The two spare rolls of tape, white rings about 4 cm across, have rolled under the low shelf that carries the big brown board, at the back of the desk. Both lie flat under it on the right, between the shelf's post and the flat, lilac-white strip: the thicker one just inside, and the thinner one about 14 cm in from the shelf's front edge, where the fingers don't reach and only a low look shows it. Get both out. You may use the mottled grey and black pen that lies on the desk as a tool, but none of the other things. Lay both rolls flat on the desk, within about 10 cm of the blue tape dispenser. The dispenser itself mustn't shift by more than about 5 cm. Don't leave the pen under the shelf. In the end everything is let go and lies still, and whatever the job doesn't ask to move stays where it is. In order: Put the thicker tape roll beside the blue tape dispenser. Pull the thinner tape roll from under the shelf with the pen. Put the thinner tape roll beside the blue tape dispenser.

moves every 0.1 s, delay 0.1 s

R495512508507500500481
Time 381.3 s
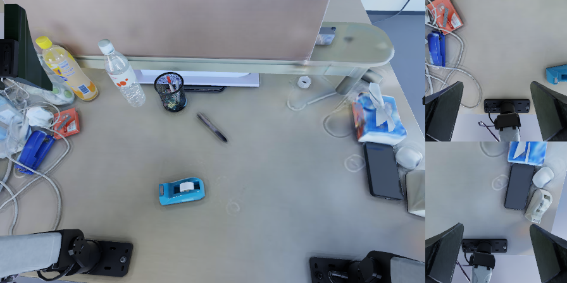C563 R600566299503588547600501493087 L423566311505590544600498493087

R491524516514500499481
R491522518516501499488
R489513527524501498500
R490509536529502497500
R491509532526502498500
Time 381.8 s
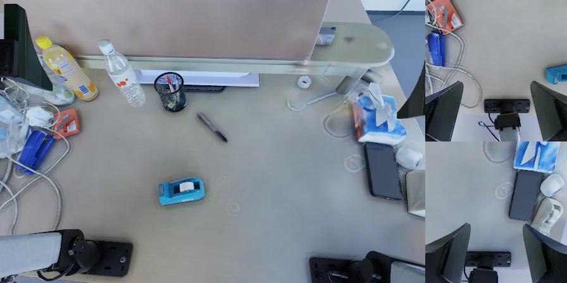C563 R597578300502586551600501494069 L423566311505590544600498493087

R491508535527502498500
R492508540530503498500
R493506534527502498500
R492504536528503498500
R492502540531503498500
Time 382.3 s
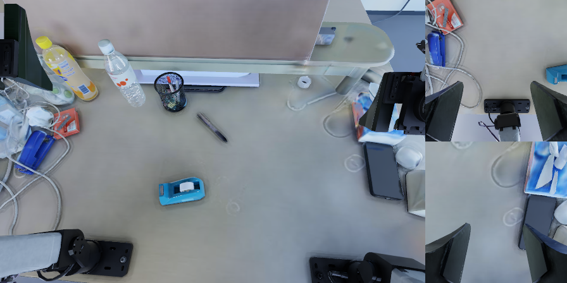C563 R592593308503572569600501495069 L423566311505590544600498493087

R492500535528503499500
R493500535530503499500
R493497539533503499500
R492494535530502499500
R492493536531503499500
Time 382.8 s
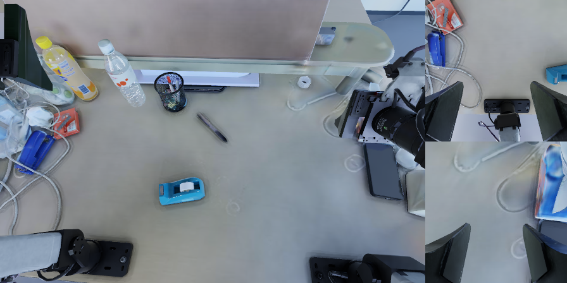C563 R588607315504556583600500495069 L423566311505590544600498493087

R492493541533503499500
R492497535529503500500
R494499532528503500500
R495490533530503501500
R495489532529502501500
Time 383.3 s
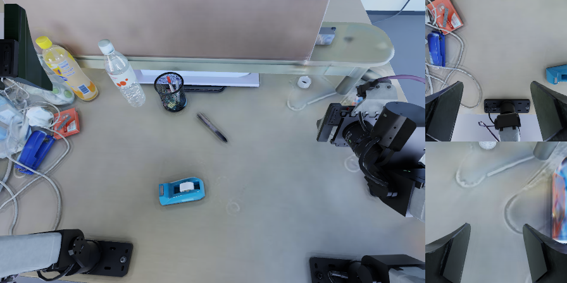C563 R584618323506538592600498495069 L423566311505590544600498493087

R497481525525502501500
R498475522524502502500
R498474520522502501500
R498484516518501501500
R498490511515501501500
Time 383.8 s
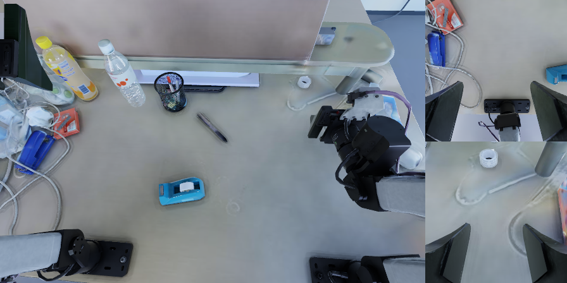C563 R584622329507522597600499493069 L423566311505590544600498493087

R499488510514501501500
R499487509513501501500
R498487509513501501500
R498490508512500501500
R498491507510500500500
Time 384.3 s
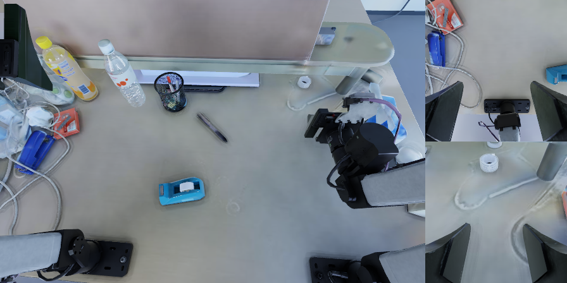C563 R583624332507515599600500493069 L423566311505590544600498493087

R499488505509500500500
R499485504508500500500
R499486504507500500500
R499489503506500500500
R499490502505500500500
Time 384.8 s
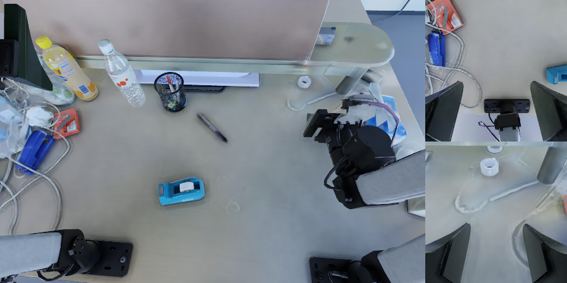C563 R583624333507511599600500493069 L423566311505590544600498493087

R499491502505500500500
R499493502504500500500
R499496501
hold
hold
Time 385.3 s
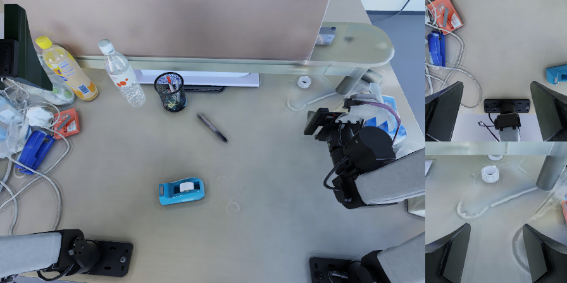C563 R583622333507507600600501493069 L423566311505590544600498493087

hold
R500502499
R500502499
R500502499
hold
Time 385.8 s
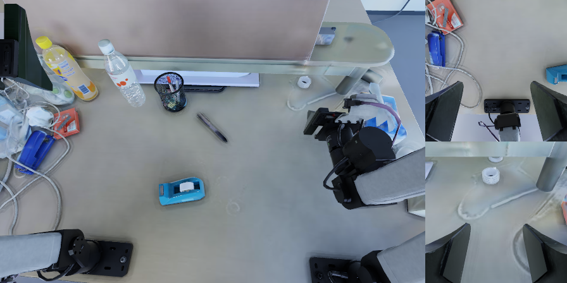C563 R583621333507506600600501493069 L423566311505590544600498493087

hold
R499505515
R498508529
R498508541
R497505547
R497508546
R498513544499500500500
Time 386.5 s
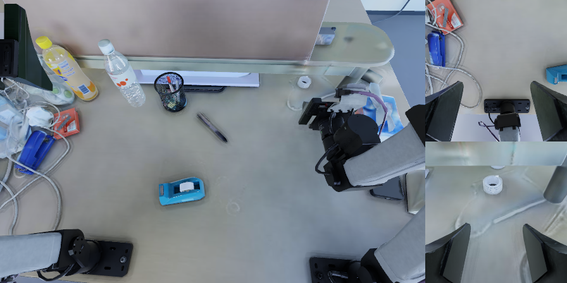C563 R582624345507504600600501493069 L423566311505590544600498493087

R498516543
R499516542497500500500
R500514536497500500500
R501512531496500500500
R502512526496500500500
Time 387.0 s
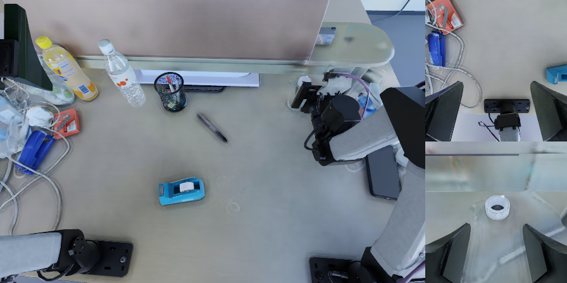C563 R581627361507501600600501493069 L423566311505590544600498493087

R503511524496500500500
R503510517496500500500
R503510514495500499500
R502509514496500500500
R502508515496500500500
